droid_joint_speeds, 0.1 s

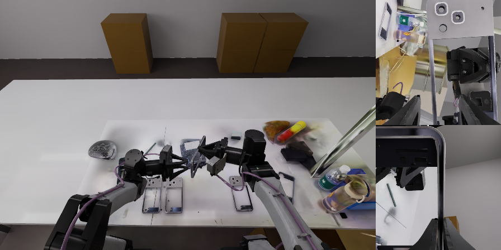R joints 4 65 49 -1 -64 -92, 288 -57 320, 35 93 -13, 27 4 96, 5. L joints -13 83 31 57 73 -108, 264 5 255, 7 -100 3, 22 4 97, 35. Camera -88 -1 843, 69 -1 -72, -2 -100 0

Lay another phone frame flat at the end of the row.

[0.00, 0.01, -0.01, 0.07, -0.02, 0.03, 1.00, 0.00, 0.00, 0.00, 0.00, 0.00, 0.00, 0.60]
